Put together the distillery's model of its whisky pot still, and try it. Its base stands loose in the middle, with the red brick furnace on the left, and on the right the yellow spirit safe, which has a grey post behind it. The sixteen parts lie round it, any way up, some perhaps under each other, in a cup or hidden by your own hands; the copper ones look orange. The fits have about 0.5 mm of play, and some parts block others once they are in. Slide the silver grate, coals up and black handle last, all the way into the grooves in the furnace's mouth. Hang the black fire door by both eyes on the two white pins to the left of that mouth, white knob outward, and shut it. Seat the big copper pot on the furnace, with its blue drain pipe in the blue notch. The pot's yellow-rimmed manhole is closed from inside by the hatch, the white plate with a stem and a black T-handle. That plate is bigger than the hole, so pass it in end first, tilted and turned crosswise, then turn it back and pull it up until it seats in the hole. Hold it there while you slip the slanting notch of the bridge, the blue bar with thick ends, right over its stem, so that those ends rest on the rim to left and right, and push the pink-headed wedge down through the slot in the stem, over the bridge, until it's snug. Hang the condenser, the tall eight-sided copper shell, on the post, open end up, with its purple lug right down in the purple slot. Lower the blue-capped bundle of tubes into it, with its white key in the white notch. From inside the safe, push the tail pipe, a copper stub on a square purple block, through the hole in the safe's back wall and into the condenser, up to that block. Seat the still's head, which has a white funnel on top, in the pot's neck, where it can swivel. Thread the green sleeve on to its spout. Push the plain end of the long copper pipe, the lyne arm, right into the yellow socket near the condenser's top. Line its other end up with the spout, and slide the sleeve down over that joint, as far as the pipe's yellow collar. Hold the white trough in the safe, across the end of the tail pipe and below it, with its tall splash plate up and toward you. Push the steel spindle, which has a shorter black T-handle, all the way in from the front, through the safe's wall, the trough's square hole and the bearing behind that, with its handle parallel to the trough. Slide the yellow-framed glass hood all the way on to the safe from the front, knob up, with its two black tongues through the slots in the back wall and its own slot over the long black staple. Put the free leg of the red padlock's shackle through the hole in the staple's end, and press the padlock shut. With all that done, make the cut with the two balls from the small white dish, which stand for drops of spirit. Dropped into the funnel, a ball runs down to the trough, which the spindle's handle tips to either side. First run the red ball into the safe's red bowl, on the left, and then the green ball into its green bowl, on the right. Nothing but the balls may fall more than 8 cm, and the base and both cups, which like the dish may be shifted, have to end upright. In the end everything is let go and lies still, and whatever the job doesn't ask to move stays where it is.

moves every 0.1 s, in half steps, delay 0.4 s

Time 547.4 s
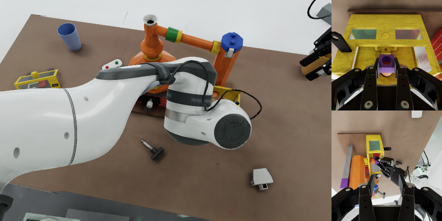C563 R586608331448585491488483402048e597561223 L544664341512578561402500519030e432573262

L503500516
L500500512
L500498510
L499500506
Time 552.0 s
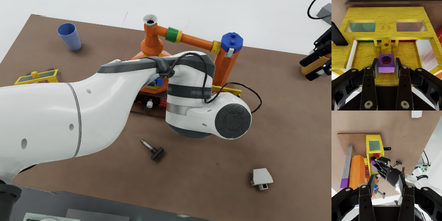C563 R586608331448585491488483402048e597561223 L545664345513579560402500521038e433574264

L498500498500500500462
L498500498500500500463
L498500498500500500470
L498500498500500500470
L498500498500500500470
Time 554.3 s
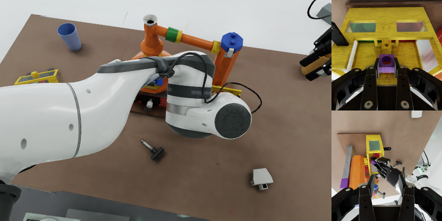C563 R586608331448585491488483402048e597561223 L545664344513579560402500521030e433574264

L503496518508504499490
L505496517502508500490
L503496518500502500490
L503496518500496498490
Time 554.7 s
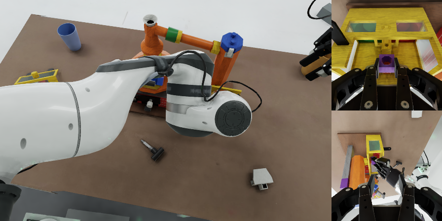C563 R586608331448585491488483402048e597561223 L545664344513579559402500521030e433574264

L503496518
L503496518
L503496518
L503496518
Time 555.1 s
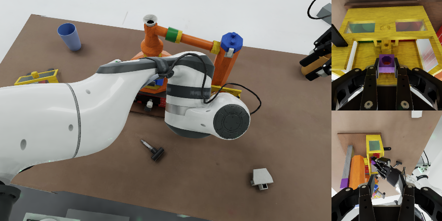C563 R586608331448585491488483402048e597561223 L545664345514579560403499523030e432574263

L503496518
L503496518
L503496518
L503496518
L503496518
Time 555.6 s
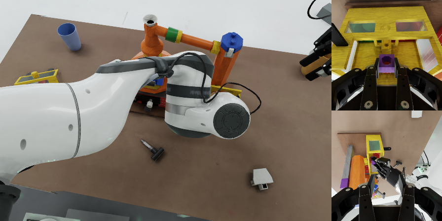C563 R586608331448585491488483402048e597561223 L545664345513579560403500522030e432574264

L504498520503498506490
L504498522502500512490
L504498524504500513490
L504498524504500513490
L504498524503502504490
L505498526499504492490
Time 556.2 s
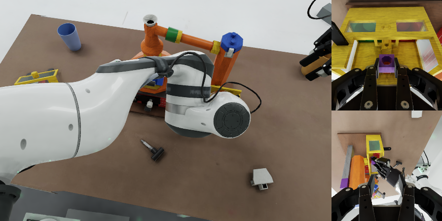C563 R586608331448585491488483402048e597561223 L545664345513579560402500521030e433574264

L504498524497504484490
L504498524496506478490
L501500514499506482490
L497500505500504490490
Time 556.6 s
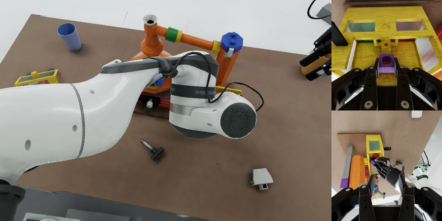C563 R586608331448585491488483402048e597561223 L545664345510579560402497520030e434575264

L494500501503502504490
L494500499504500513490
L494500499504500513490
L494500499504500513490
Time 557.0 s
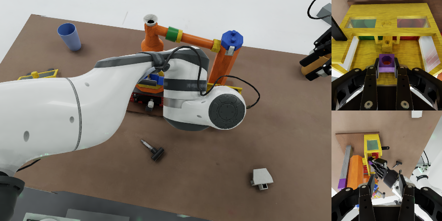C563 R586608331448585491488483402048e597561223 L546663348518579558403506522030e432575265

L494500499504500511490
L494500499504502509490
L494500499503502508490
L494500499503502508490
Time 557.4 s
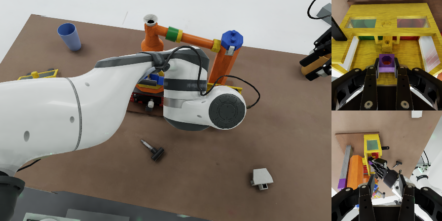C563 R586608331448585491488483402048e597561223 L546663348517579559402505521030e432575265

L494500501503502508490
L494500501503500506490
L494500501
L494500501
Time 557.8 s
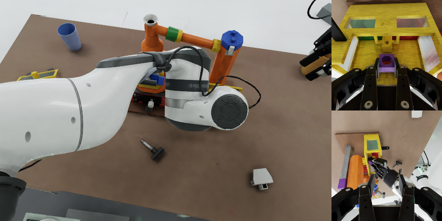C563 R586608331448585491488483402048e597561223 L546663348516579559402503522030e433575265

L494500501
L494500501503500504515
L494500501503500504515
L494500501503500504515
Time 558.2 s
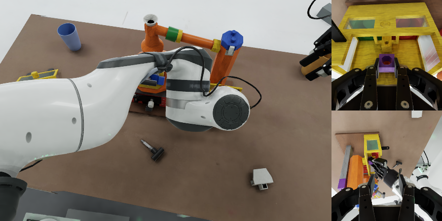C563 R586608331448585491488483402048e597561223 L546663348515579559402502522030e433575265

L498500498502502502509
L505500495
L505500495
L505500493
